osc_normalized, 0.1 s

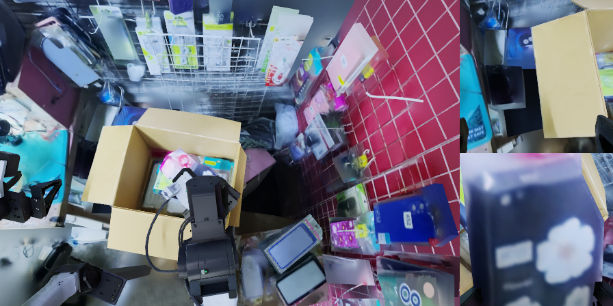R 335 -71 362, 59 21 -78, 78 -40 48, 70. L 215 286 423, 73 10 -68, 14 -99 1, 90. Camera 205 -137 963, 37 9 -92, 34 -94 4

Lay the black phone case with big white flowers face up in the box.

[0.016, 0.062, -0.023, -0.007, 0.024, 0.058, -0.28, 0.003, 0.002, -0.008, -0.001, 0.006, 0.006, -0.85]
